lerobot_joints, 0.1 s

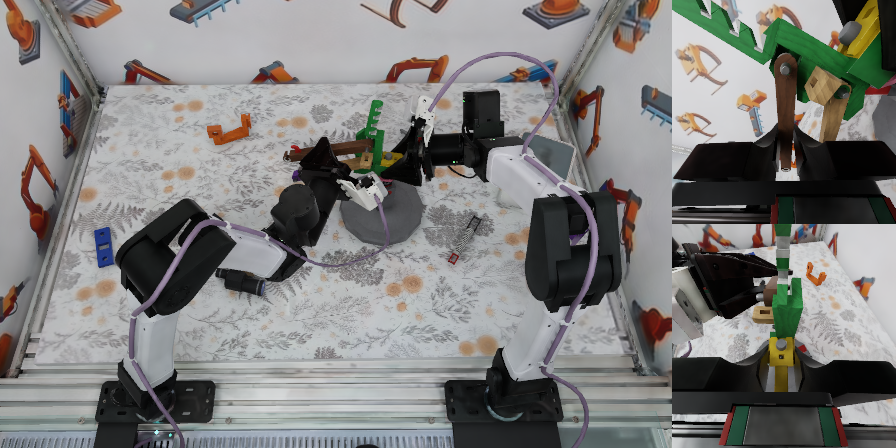R joints 8 104 73 -12 -66 -40, 405 -110 164, 18 94 -29, 98 -19 0, 34. L joints -46 114 52 70 -22 69, 428 4 187, 91 -39 11, -7 -44 -90, 18. Camera -177 -3 948, 50 -1 -87, 0 -100 1
{"right_j1.pos": 7.9, "right_j2.pos": 104.0, "right_j3.pos": 72.5, "right_j4.pos": -11.9, "right_j5.pos": -65.7, "right_j6.pos": -39.7, "right_grip.pos": 37, "left_j1.pos": -45.9, "left_j2.pos": 114.0, "left_j3.pos": 51.9, "left_j4.pos": 69.5, "left_j5.pos": -21.6, "left_j6.pos": 69.3, "left_grip.pos": 20}

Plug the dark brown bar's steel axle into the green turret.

{"right_j1.pos": 7.9, "right_j2.pos": 104.0, "right_j3.pos": 72.5, "right_j4.pos": -11.9, "right_j5.pos": -65.7, "right_j6.pos": -39.7, "right_grip.pos": 0, "left_j1.pos": -45.1, "left_j2.pos": 115.2, "left_j3.pos": 53.6, "left_j4.pos": 69.1, "left_j5.pos": -21.3, "left_j6.pos": 69.2, "left_grip.pos": 0}
